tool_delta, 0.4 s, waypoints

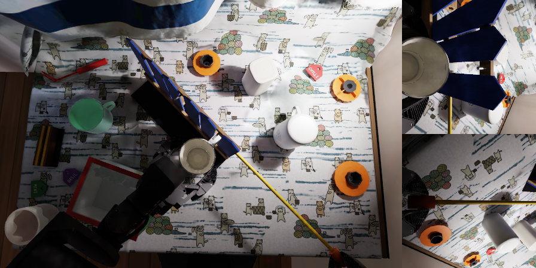R 302 577 -195, 0 72 69, 60 -56 58, 20. L -12 554 35, 54 67 52, 70 -1 -72, 80. Camera 691, -1 99 15, 100 1 0

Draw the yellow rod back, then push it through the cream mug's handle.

R500500500500500500495 L499500511500500500459
